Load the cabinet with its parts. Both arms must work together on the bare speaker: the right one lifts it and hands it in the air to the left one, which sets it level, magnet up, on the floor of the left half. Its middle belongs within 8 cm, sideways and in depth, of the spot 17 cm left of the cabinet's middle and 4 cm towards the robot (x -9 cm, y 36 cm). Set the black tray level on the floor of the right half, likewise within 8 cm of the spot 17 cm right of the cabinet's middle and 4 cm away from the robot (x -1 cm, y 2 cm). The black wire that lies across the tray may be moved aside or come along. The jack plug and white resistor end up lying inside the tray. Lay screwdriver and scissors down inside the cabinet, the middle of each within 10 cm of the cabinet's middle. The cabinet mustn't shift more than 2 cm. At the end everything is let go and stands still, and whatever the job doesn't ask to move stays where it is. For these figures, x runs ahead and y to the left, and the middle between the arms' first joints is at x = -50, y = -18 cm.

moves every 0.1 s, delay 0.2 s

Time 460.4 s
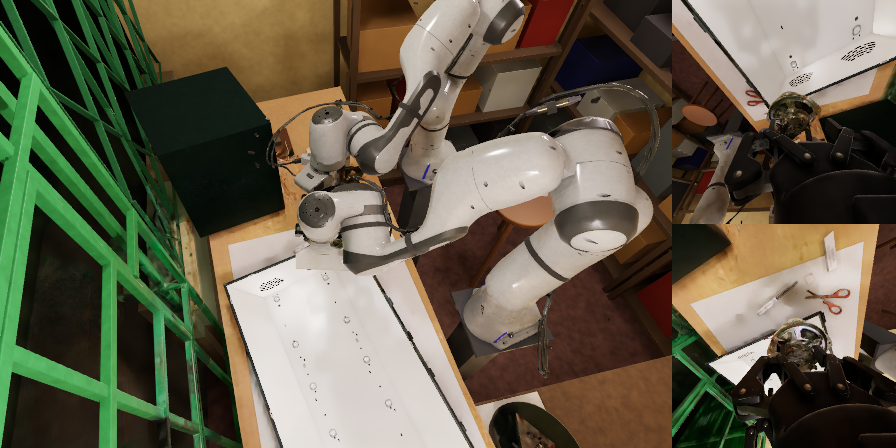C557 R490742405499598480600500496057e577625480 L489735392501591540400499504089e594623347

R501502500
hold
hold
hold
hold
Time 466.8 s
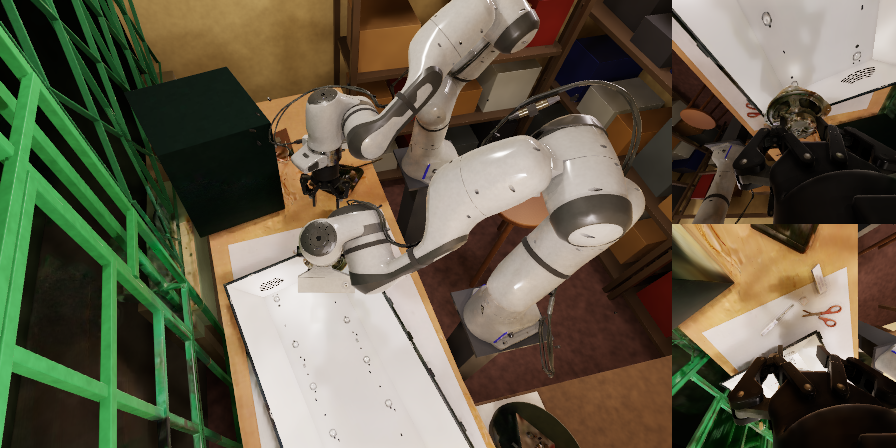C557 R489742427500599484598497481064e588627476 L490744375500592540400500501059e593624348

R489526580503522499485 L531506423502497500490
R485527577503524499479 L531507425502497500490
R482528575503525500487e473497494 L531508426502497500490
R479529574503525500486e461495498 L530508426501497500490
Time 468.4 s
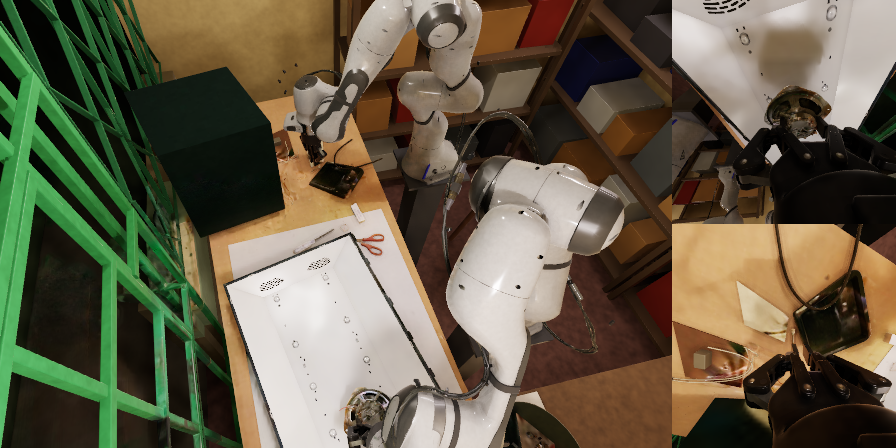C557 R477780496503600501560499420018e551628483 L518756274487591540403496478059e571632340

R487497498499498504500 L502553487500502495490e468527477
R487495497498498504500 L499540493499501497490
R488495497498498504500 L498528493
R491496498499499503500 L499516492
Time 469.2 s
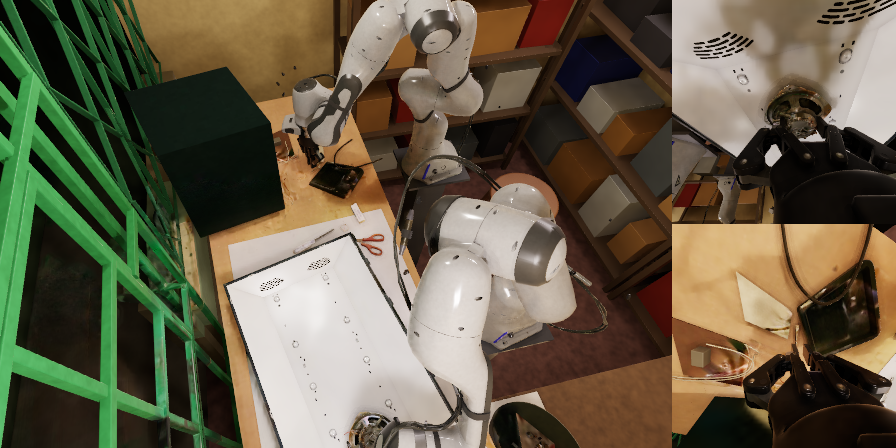C557 R474781496500600500561500421018e548629482 L518772270491590542402500478059e559641333

L503504495
L503503497
L503502499
L503501500
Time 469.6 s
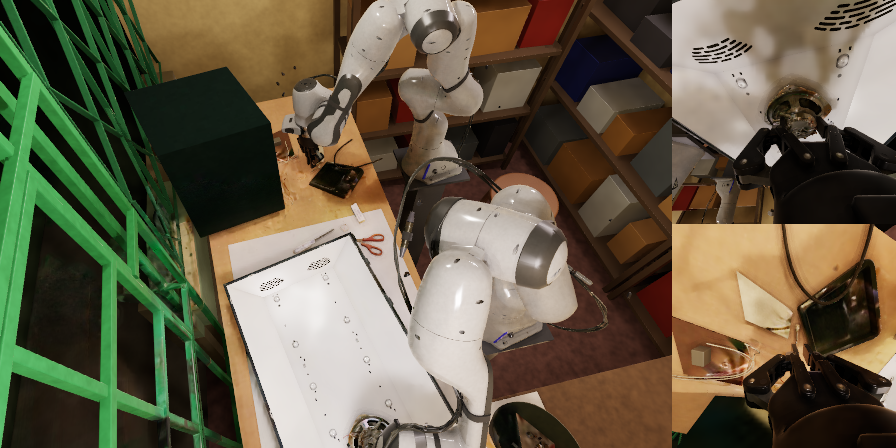C557 R474781496500600500561500421018e548629482 L518773269490591540402499478059e559641332

L503500501
L502500502
L502500502
L501500502
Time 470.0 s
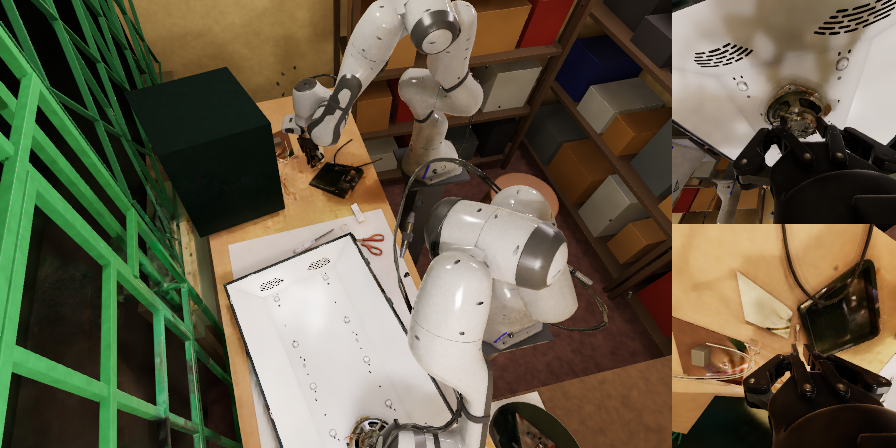C557 R474781496500600500561500421018e548629482 L519774268491591540402500479059e559641332

L501500502
L501499502
L500499502
hold
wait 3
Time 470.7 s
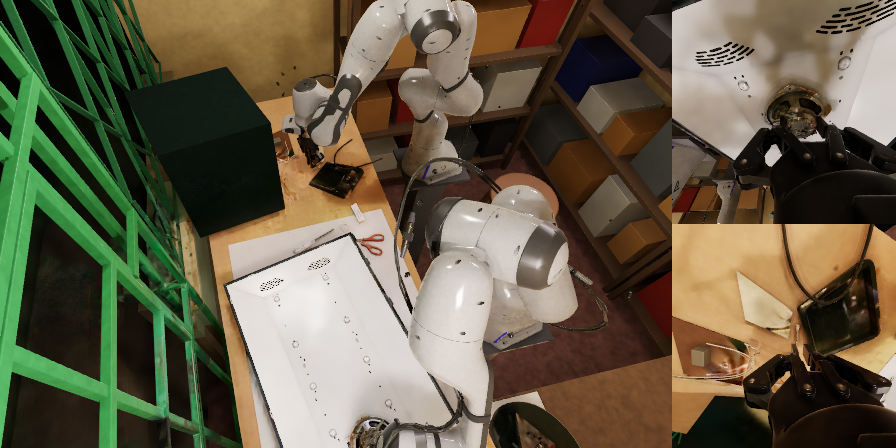C557 R474781496500600500561500421018e548629482 L519774269491591540402500479059e560641332

hold
hold
hold
R501505499 L500500500500500500522
R501511499 L500500500500500500522
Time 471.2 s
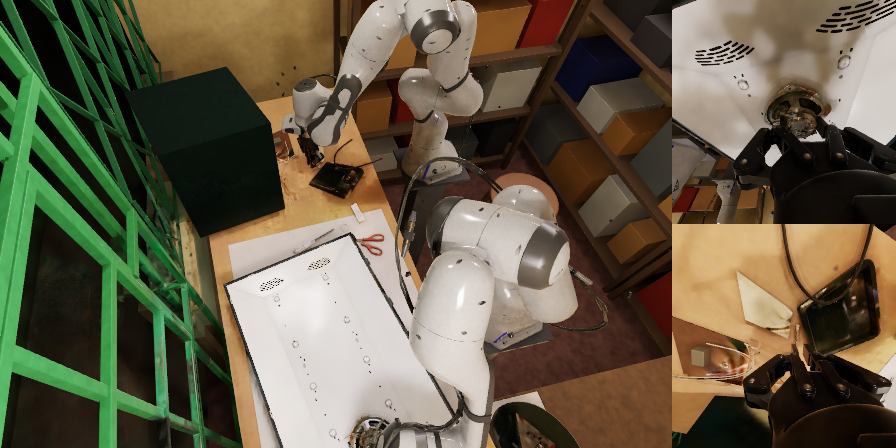C557 R474781496500600500561500421018e548629481 L519773269491591540402500478059e560641332

R500518500 L500494500500500500522
R499524506 L501488500500500500515e514491496
R498524510 L502474510500498499500e530479503
R496522511502498500500 L503461520500496499500
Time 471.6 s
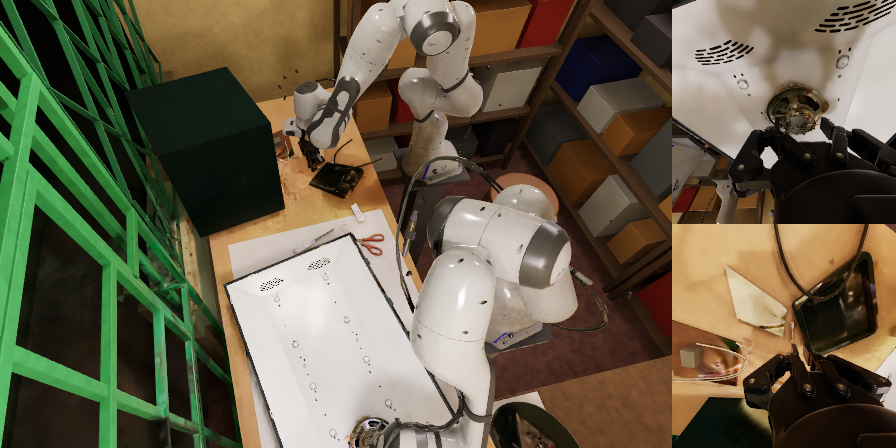C557 R475784493500600498560498420018e547630480 L519772269491591539402500478081e562639333

R495518510 L504459544498490498494
R495514509 L506461567497485498494
R500500500500500500500 L500500500500500500495
R500500500 L500500500500500500500
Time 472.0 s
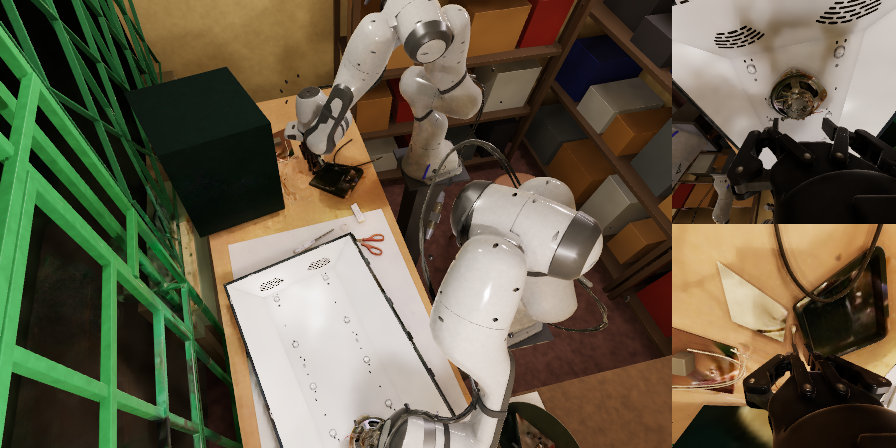C557 R475787494499600498560499420018e544632478 L519761275493593535404504471074e572633335

L503510479
L503513479499502497500
L500511486
R501500502 L498508491
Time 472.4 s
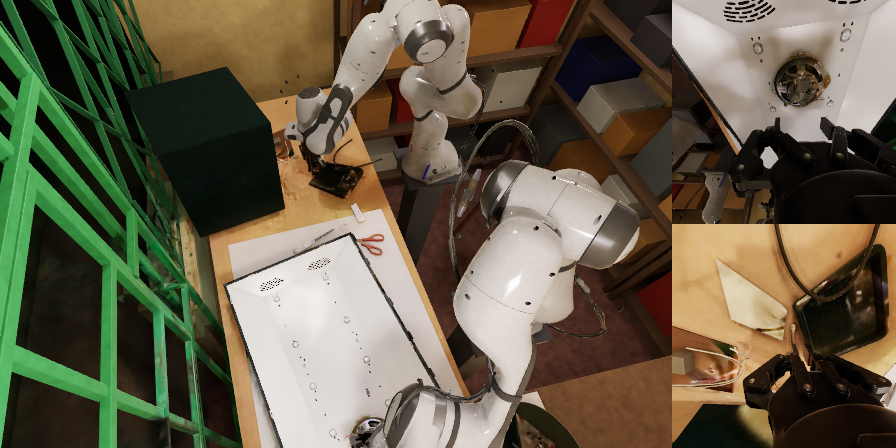C557 R475787493499600497560499420018e544632478 L520759277491593534405502470075e579629337

R501500502 L497506493
R501500502 L497505494
R501500502 L499505495
R501500502 L501504497
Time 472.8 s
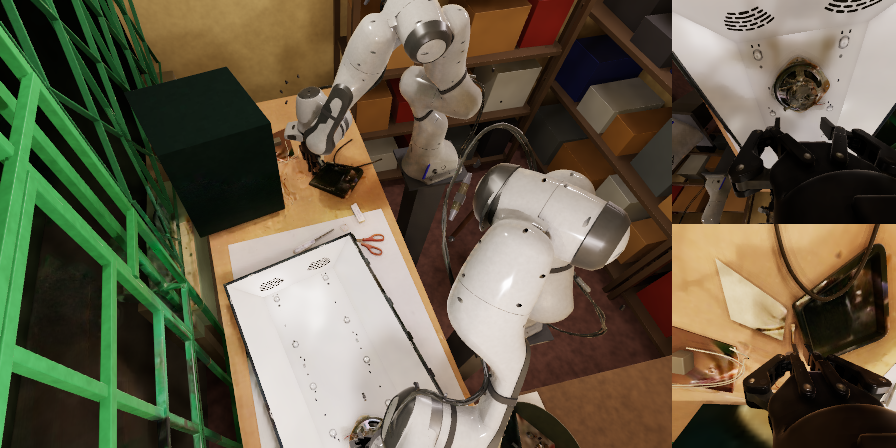C557 R474787493499600497560499420018e544632478 L519760276492594534405502470075e577630337

R502501501 L501503499
R502501501
R502501500
L500499502
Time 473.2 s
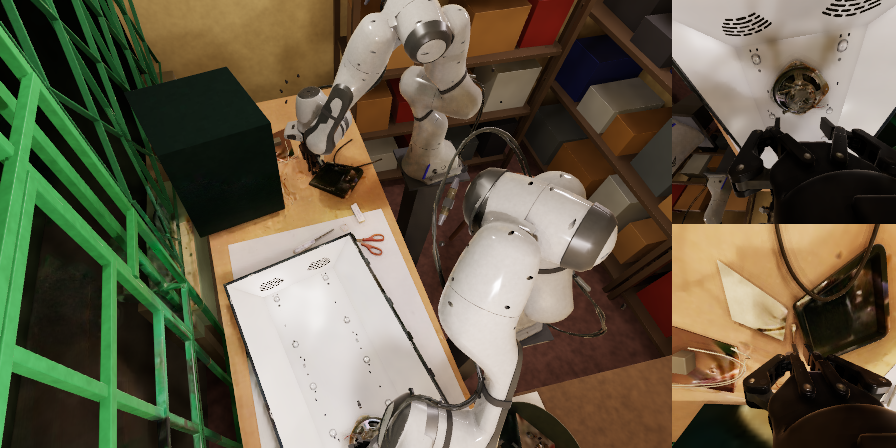C557 R474787493499600498560499420018e544632478 L519762275494594535404504471075e574631337

L500498501
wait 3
L500499502
R499498502 L501498508500498501500
R498496505501499499500 L501497515500497500500
R497498506 L503495533499492499500
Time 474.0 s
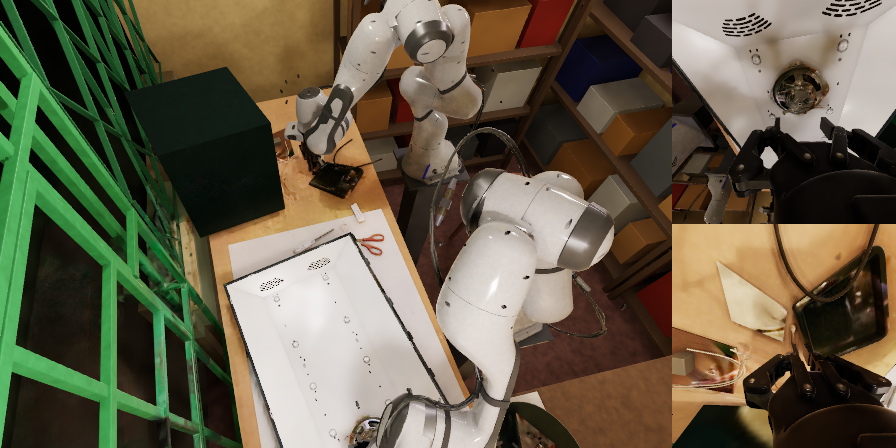C557 R475787494500600498560499420018e544632478 L519761275494594535404504471075e574631338

R496500506 L506493550498489498500
R496501504 L509490569496485498492
R495502504501499500500 L510487583495482499492
R495502504 L510484594495480500490
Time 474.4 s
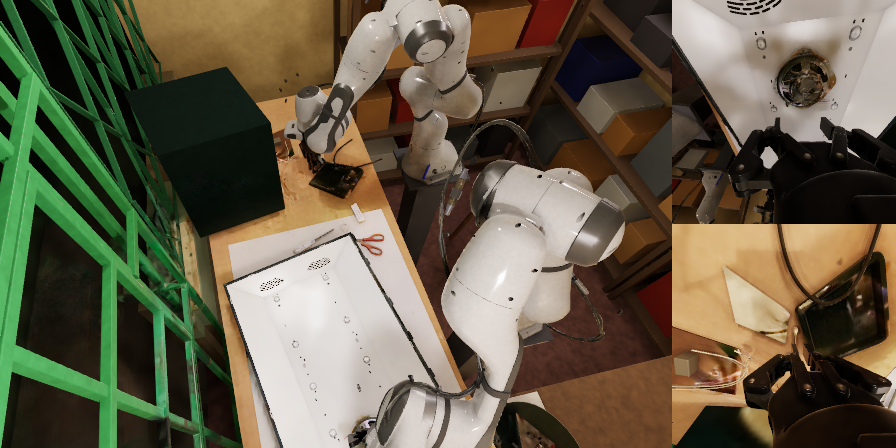C557 R475787495500600499561499420018e544632478 L519761284496594533407509463073e582628339

R495502504 L509481600495479502500
R494501503 L508479600495478504493
R494501502 L508479597494478504500
R494500502 L510481592493478503494
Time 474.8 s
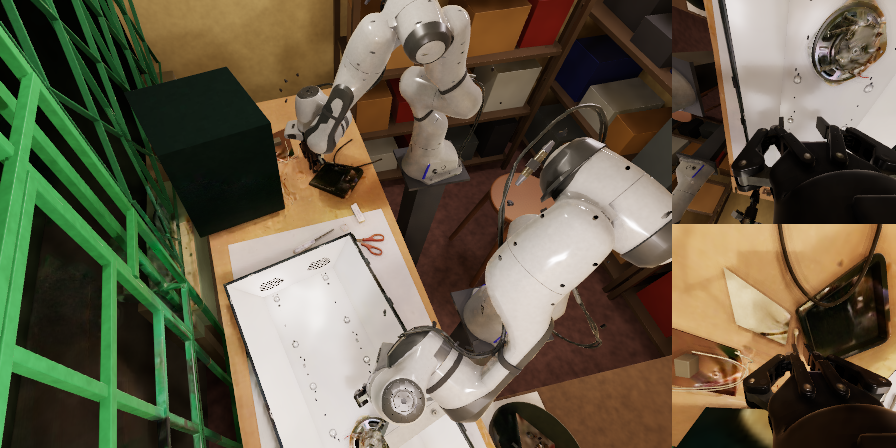C557 R475787496501600500561499420018e544632477 L522758311497596528417513446062e606623339

R494500502 L511484589492478502500
R494500502 L511487586492478501494
R495500502 L512490583492478500500
R497501501 L511493582492478500494
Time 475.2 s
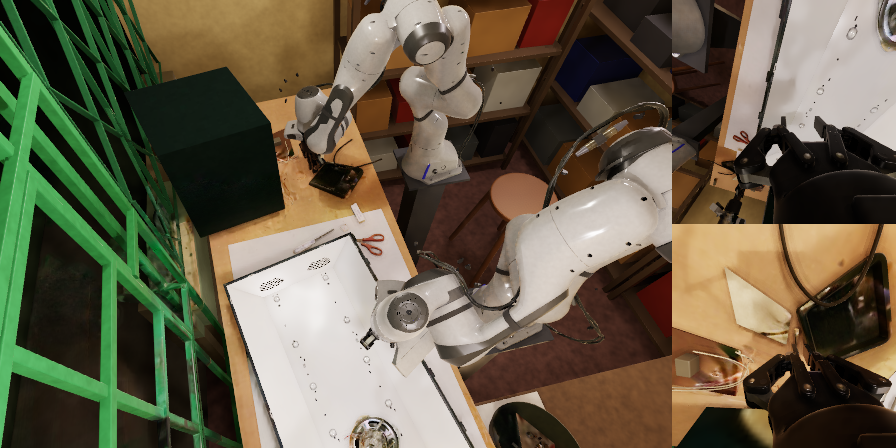C557 R475787496500600500561500420018e543633477 L524753341494597523430512429056e625624343

L510496584493478500500
L509498586493478500500
L508500586494478500500
L507502586494478499500
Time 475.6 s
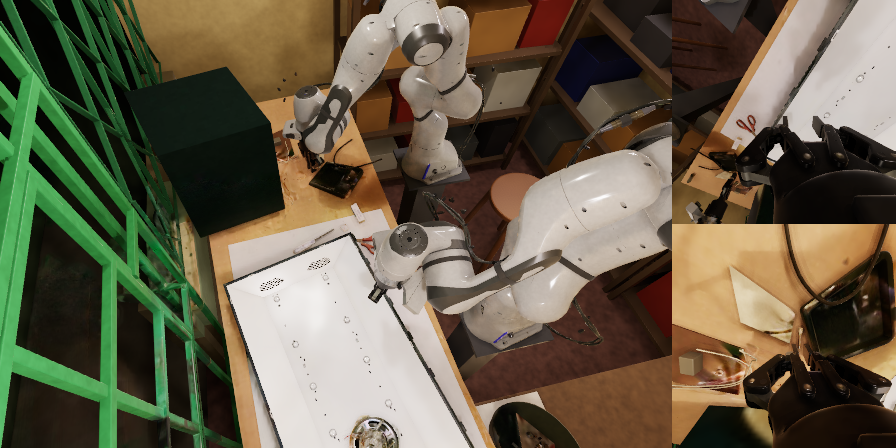C557 R474787497500600500561500421018e543633477 L527751367495599514447509416050e632625348

L505503586494478499500
L502507588495478498495
L501513590495477497495
L500530587496477496495
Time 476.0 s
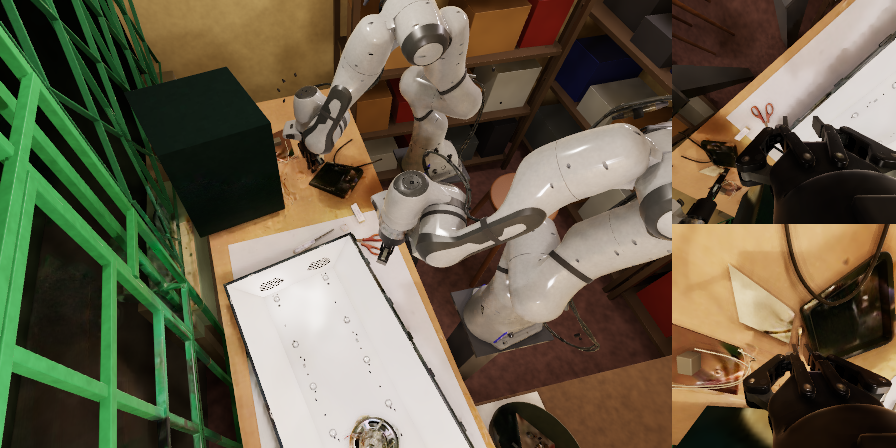C557 R474787496500600500562500421018e543633477 L531750392495600506466504406049e629625353

L499545583497478496500
L496559564498482496500
L494568548499486496500
L493565533501490497500
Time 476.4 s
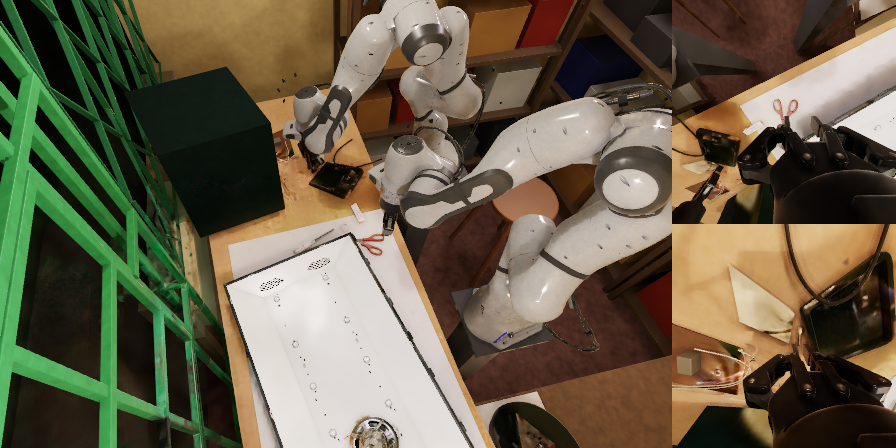C557 R474787496500600500561500421018e543633477 L534761416497600498489498401044e611623362

L493559524502494497500
L495544519503497498500
L495531517504498499500
L495516514504499501500
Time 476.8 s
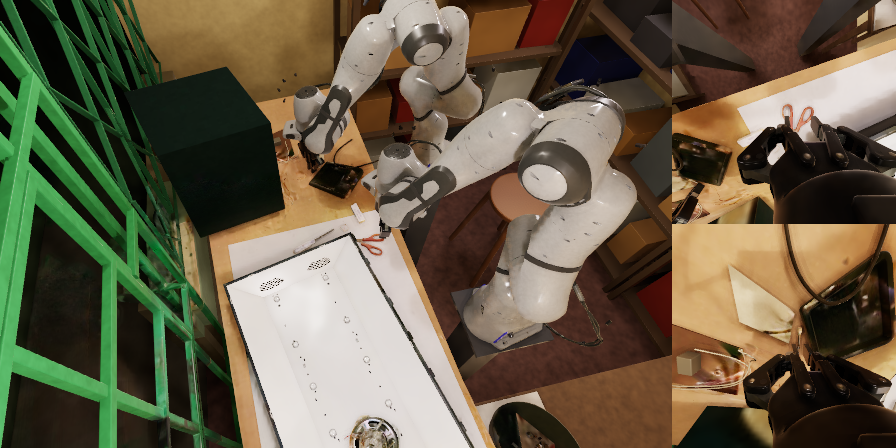C557 R474787496500600500561500421018e543633477 L534776420500600496495496400044e592625367

L495507512503499502500
L496501510503500502500
L496499510503500503500
L497499509503500503500
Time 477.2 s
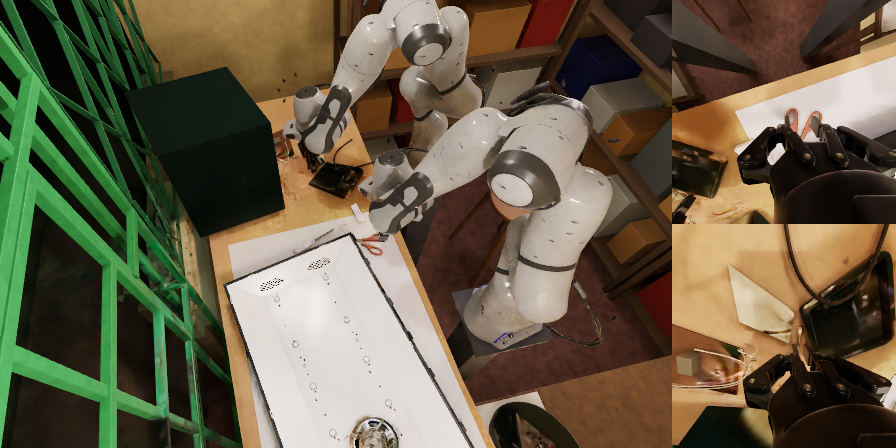C557 R474787496500600500561500421018e543633477 L533780421502600497496497400044e583627367

L497499509503500503500
L499500507
L501501504
L502501503
